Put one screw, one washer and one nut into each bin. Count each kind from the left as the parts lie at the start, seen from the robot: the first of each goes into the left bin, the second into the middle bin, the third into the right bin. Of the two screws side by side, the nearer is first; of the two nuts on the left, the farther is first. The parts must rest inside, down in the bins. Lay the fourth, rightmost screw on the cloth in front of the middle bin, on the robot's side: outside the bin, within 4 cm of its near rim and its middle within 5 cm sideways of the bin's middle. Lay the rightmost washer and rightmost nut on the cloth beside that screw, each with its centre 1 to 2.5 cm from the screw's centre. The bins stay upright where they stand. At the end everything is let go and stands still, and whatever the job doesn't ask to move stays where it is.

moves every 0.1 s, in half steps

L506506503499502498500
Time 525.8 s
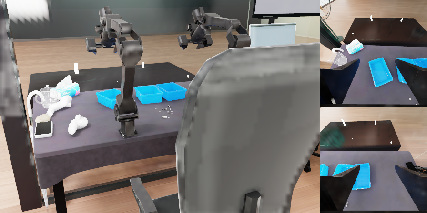C521 R539564640470566569594507534086 L434564600468564570591499542086

L530524512493508492500
L559548521486514488500
L591570525476522484500
L617586521470526481500
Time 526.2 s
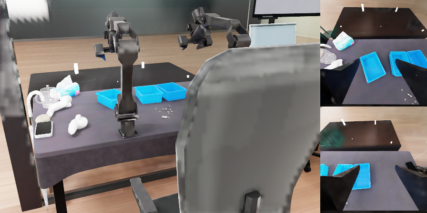C521 R539564640470566569594507534086 L448575603482574565595495532086

L639598511463530480500
L651606492458532483500
L659606471455534487500
L656604450452532493500
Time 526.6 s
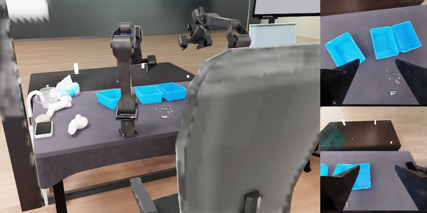C521 R539564640470566569594507534086 L479595599502591542599492513086

L645598431453532500500
L627588416456530505500
L604578408458528508500
L582566410463524512500
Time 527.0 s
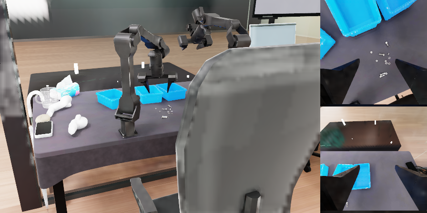C521 R539564640470566569594507534086 L502612581503599513600498494086

L561550422472520512500
L542536441481516511500
L521522464488508507500
L510508485495502503500
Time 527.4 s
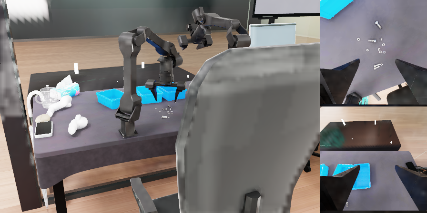C521 R539564640470566569594507534086 L509618570497600501599503485086

L502502496
hold
hold
hold
L486510520
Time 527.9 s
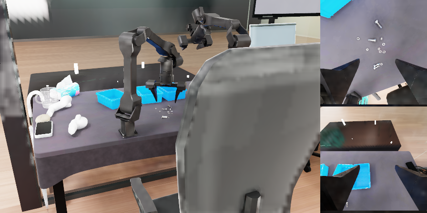C521 R539564640470566569594507534086 L509618570497600500599503485086

L454530564500494500500
L424548596500490500500
L429542581500490500500
L463520540
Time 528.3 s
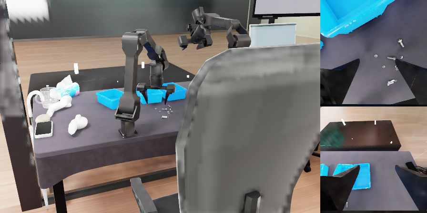C521 R539564640470566569594507534086 L497626584497600500600503491086

L493504509
hold
hold
hold
hold
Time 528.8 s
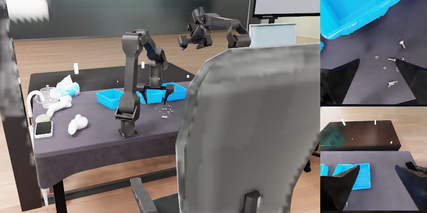C521 R539564640470566569594507534086 L497627585497600500600503491086

L500504500500500500460
L500508500500500500460
L500508500500500500460
L500510500500500500469
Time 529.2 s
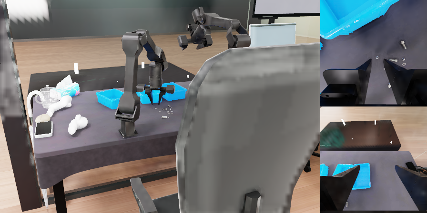C521 R539564640470566569594507534086 L497628585497600500600503491026

L501510502500500500490
L501510502500500500495
L502510499500500500505
L501510497
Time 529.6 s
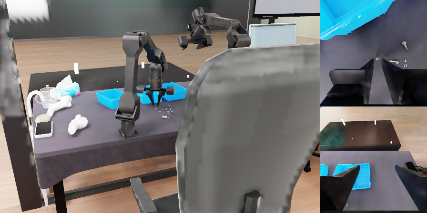C521 R539564640470566569594507534086 L497629585497600500600503491018

L502512499
L502514499
L500512500
L501510502
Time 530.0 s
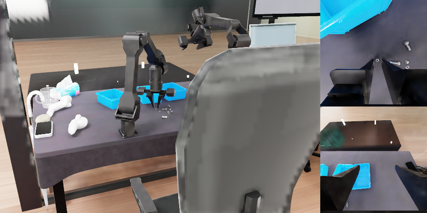C521 R539564640470566569594507534086 L497631585497600500600503491017

L500510500
L500506500500500500488
L500504500500502500488
hold
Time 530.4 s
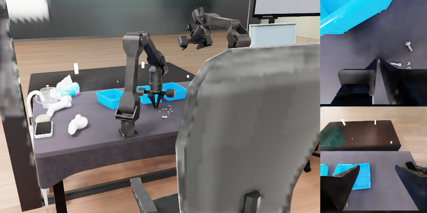C521 R539564640470566569594507534086 L497633585497600500600503491004

hold
L500488500
L501476497
L500472500
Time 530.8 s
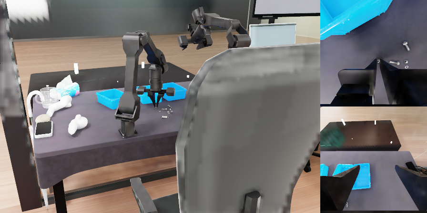C521 R539564640470566569594507534086 L497630585497600500600503491004

L501482502
L500496500
hold
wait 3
L491494508
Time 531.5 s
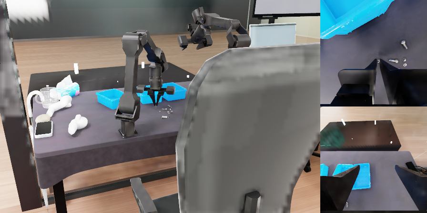C521 R539564640470566569594507534086 L497629585497600500600503491004

L460482523502496499500
L420464542507494500500
L388452550512494500500
L362442546513492502500
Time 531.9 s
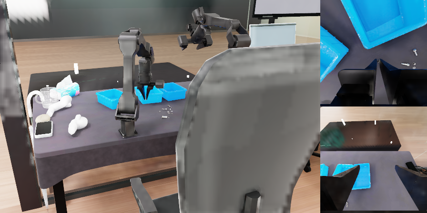C521 R539564640470566569594507534086 L484623592498600504600502494004

L354440533512492505500
L359444516510492506500
L384454504508494505500
L427470499505498504500
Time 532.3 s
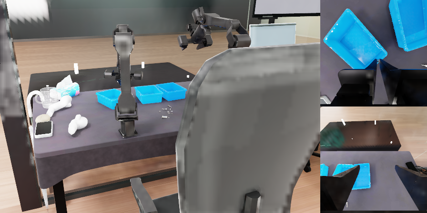C521 R539564640470566569594507534086 L455612597495599511600505500004

L471488498
L496496500
hold
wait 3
L493510504
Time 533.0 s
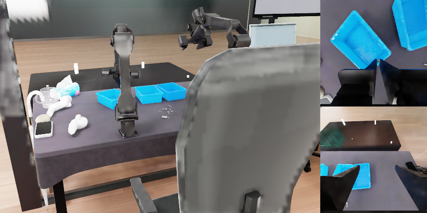C521 R539564640470566569594507534086 L453611597494599512600506500004

L489520509497500499500
L486526508495500499500
L487526510495500499500
L487524510495500499500
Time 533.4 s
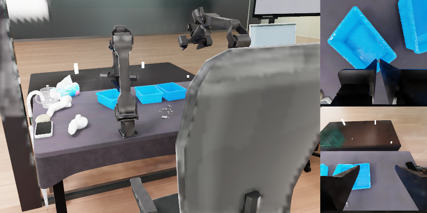C521 R539564640470566569594507534086 L451615598495599509600505500005

L487524510
L487526510496500500500
L488522507
L488522507495500499500
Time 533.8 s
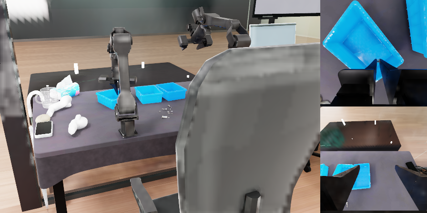C521 R539564640470566569594507534086 L448620600495600506600505500005

L486524508495500499500
L486526511495500499500
L487526510495500499500
L487526510
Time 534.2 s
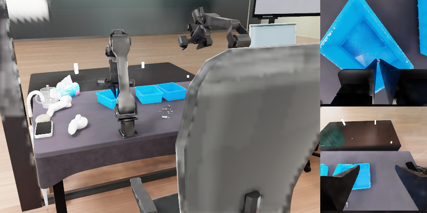C521 R539564640470566569594507534086 L446625602496600502600504500005

L486526508495500499500
L486526508495500499500
L489522509495502499500
L493514504
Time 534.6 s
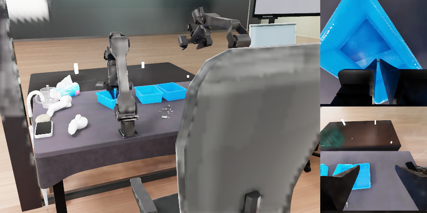C521 R539564640470566569594507534086 L443629603497600499600503500005

L497506502
L500502500500500500516
L502504499500500500516
L505494492503500501508
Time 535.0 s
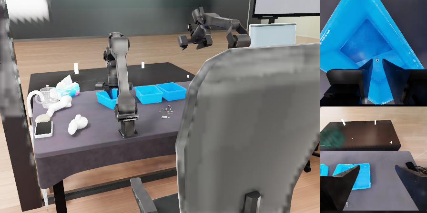C521 R539564640470566569594507534086 L443630603497600499600503500021

L510482489
L512476486505500501500
L511476487
L510478485505500501500
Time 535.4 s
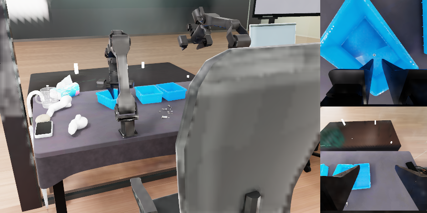C521 R539564640470566569594507534086 L445625601496600503600504500019

L511476487
L511480487504500500500
L510480489505500501500
L511478487
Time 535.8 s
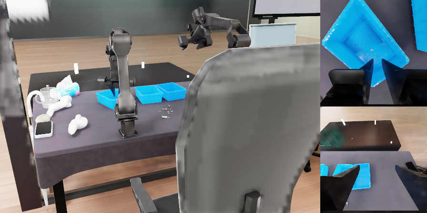C521 R539564640470566569594507534086 L447621599495600506600505499019

L511474487505500501500
L512476486505500501500
L511476484505500501500
L511476487505498501500
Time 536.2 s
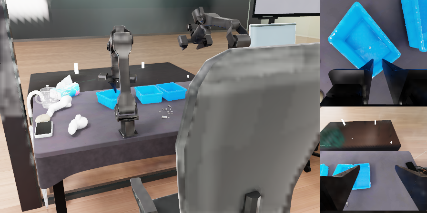C521 R539564640470566569594507534086 L449615597494599510600506500019

L509480488
L505490492
L502498496
hold
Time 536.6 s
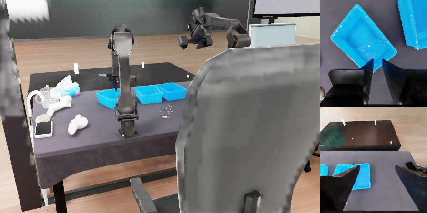C521 R539564640470566569594507534086 L450613595494599511600506500019

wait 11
L508502502502504499500
L531504501500516500500
L561512497497534502500
L591516493497550502500
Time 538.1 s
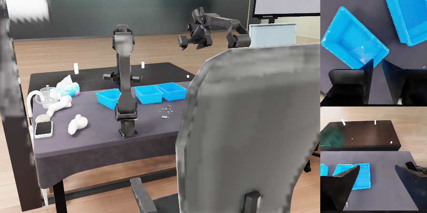C521 R539564640470566569594507534086 L456614595495599511599506490019

L610522482495562503500
L626524470493574504500
L633528454493582504500
L635528441493586504500
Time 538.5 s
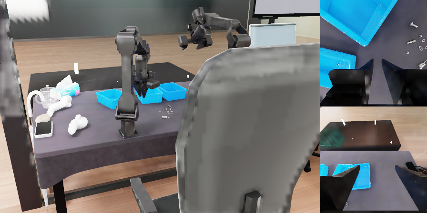C521 R539564640470566569594507534086 L483620587498600509578507438019

L628530427493588504500
L614528419496586505500
L598528410496584505500
L580524411496578505500
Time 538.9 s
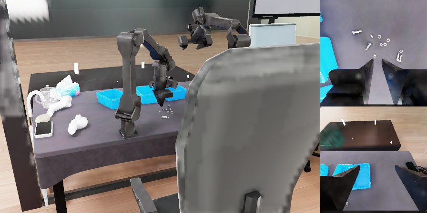C521 R539564640470566569594507534086 L503625570500600506529505405019

L564522416496568505500
L546518429498556504500
L530514445498542504500
L516508468498526501500
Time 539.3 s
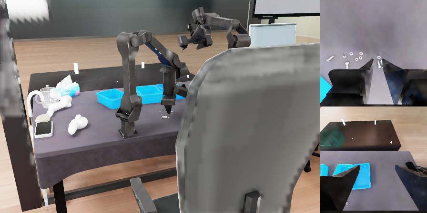C521 R539564640470566569594507534086 L511628557500600504494504400019

L505504488498512501500
hold
hold
hold
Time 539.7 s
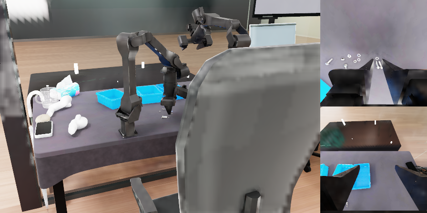C521 R539564640470566569594507534086 L511628556500600503491503400019

hold
L501506502
L501514497
L502518499
L499518498
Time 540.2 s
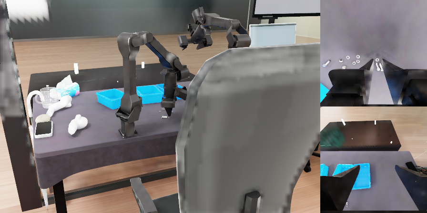C521 R539564640470566569594507534086 L512630556500600503491503401019

L500514500
L499510498
L500508500
L500510500
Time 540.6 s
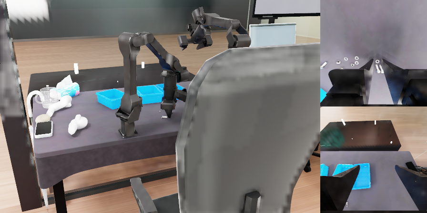C521 R539564640470566569594507534086 L511632556500600503491503401019

L499508498
L500504500500498500487
L500500500500500500487
hold
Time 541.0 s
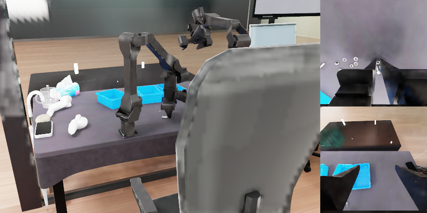C521 R539564640470566569594507534086 L512633556500600503491503400006

hold
L498488501
L498476501
L499472498
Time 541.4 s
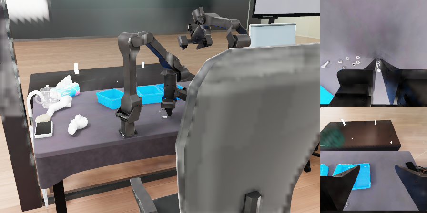C521 R539564640470566569594507534086 L511630556500600503491503400006

L499484498
L500494500
hold
hold
L497498506500494500500
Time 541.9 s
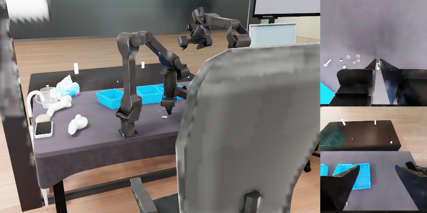C521 R539564640470566569594507534086 L511629556500600503491503400006

L489494520500480500500
L477488544502462499500
L463482564502444496500
L446478578504430495500
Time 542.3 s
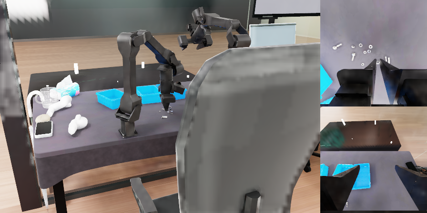C521 R539564640470566569594507534086 L507626565500600504520504402006

L430474586504418495500
L408472589504408495500
L393470586504402495500
L377468579506400494500
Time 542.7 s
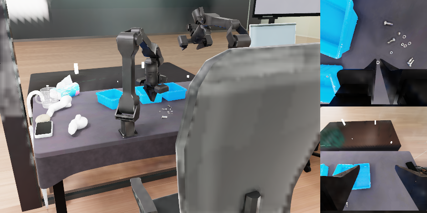C521 R539564640470566569594507534086 L489621583499600508575506434006

L370468567506402494500
L366470551506404494500
L368472536506412494500
L380476522506422494500
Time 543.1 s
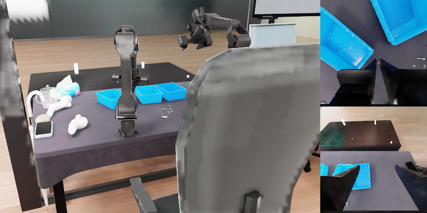C521 R539564640470566569594507534086 L463615594496599510600505493006

L399480511504436495500
L423484504503452498500
L454490501502472499500
L481498500500488500500
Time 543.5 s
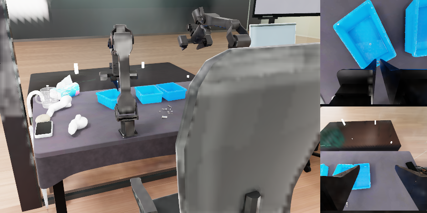C521 R539564640470566569594507534086 L450613595494599511597503522006

hold
hold
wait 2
L498510504
L495522508496500498500
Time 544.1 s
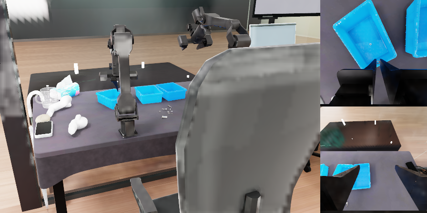C521 R539564640470566569594507534086 L450614596495599510597503523006

L493530509494500497500
L492528510493500500500
L492526510495500499500
L492526507495500499500
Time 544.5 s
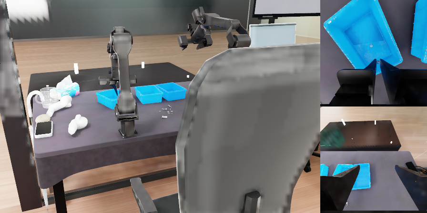C521 R539564640470566569594507534086 L449620597496600506597503523006

L496516505
L495516508497500499500
L494522510495500499500
L493528509495500499500
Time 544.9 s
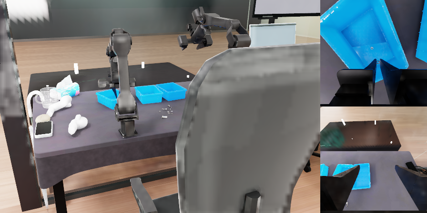C521 R539564640470566569594507534086 L448624598496600502597503522006

L492528507495500499500
L492530507495500499500
L494528510493500500500
L495516508
